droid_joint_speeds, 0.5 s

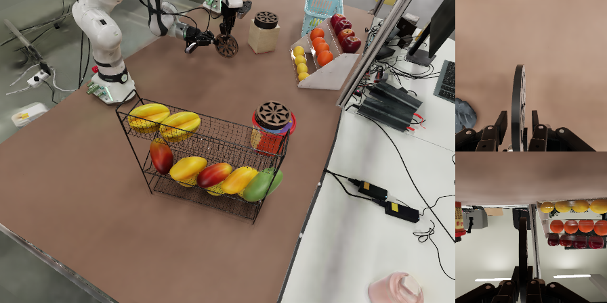R joints 68 36 22 -130 -100 79 -17, 266 -57 140, 100 7 0, -7 100 0, 10. L joints -41 30 -25 -96 14 122 -73, 323 -56 188, 0 0 -100, 5 -100 0, 36. Camera 855 -1143 871, -23 54 -81, 88 47 6

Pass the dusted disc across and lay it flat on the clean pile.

[0.00, 0.00, 0.00, 0.00, 0.00, 0.00, 0.00, 1.00, -0.01, 0.00, 0.01, 0.00, 0.00, 0.00, -0.01, 1.00]
